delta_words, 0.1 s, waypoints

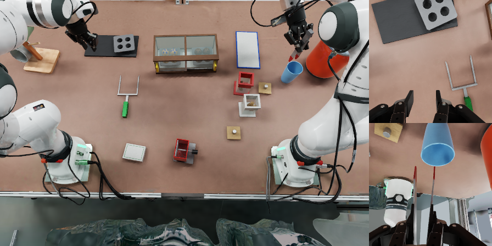R 519 783 649, 35 52 -78, 90 3 43, 33. L -434 793 666, 0 100 0, 96 0 -26, 41. Camera 1034, -1 93 36, 100 1 0

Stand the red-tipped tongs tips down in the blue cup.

R right 25 up 1 near 7 tipaway 2 ccw 4 tipleft 1 close 1 L right 0 tipaway 1 close 1
